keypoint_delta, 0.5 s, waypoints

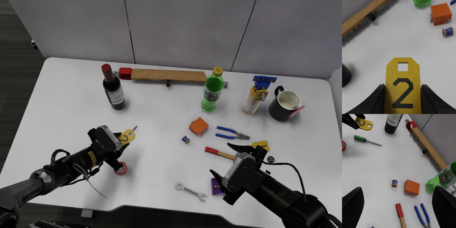R 129 642 204, -53 54 65, 56 -36 75, 70. L -158 806 320, 52 60 61, 62 22 -75, 37. Camera 938, 0 89 46, 100 0 0

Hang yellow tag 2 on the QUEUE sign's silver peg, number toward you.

R398550553549560431456540455 L572490464530487451584473448
